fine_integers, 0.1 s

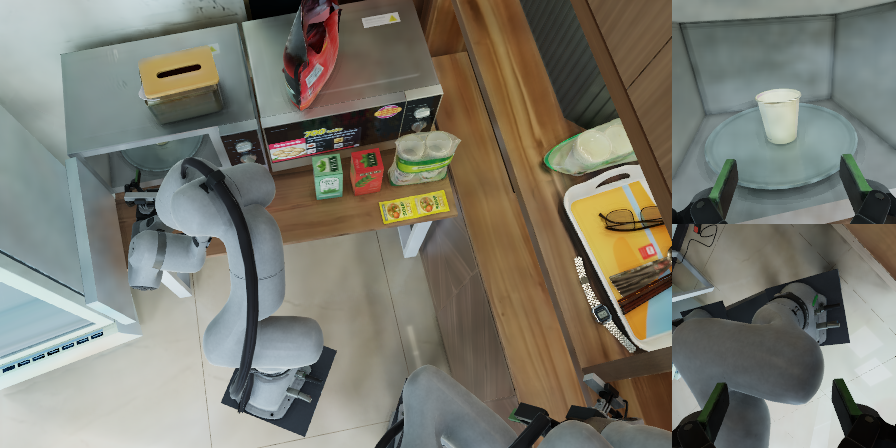R 18 -332 447, 3 35 -94, -24 -91 -35, 86. L 349 725 132, 92 39 -5, 39 -92 -1, 85. Camera -111 11 1589, 32 12 -94, 35 -94 0
1838,-33174,44669,-27614,3441,191,8560,34919,72533,13168,-20527,-4036,-19530,8538

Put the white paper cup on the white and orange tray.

1851,-33179,44664,-27614,3438,196,8560,38417,74778,11670,-20625,-4361,-19316,8556
